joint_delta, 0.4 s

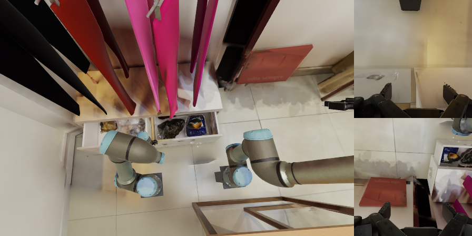R joints 1 -94 35 -33 -61 -91, 268 -577 1103, 48 0 -88, -4 100 -2, 88. L joints 68 -67 153 -176 -90 -21, 318 316 310, -1 1 -100, 1 100 1, 87. Camera 41 109 1764, 32 -3 -95, -10 -100 0

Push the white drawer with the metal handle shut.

L504517489461511505501
